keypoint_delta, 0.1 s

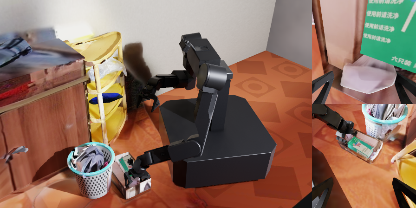R -68 1185 1687, -34 67 -66, -89 0 46, 99. L -127 1464 1334, -33 93 -13, 75 35 56, 99. Base. Camera 1538, 0 56 83, 100 0 0

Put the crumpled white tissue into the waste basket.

R500500500500500500500501500 L500505500498498496504502502 B500500499
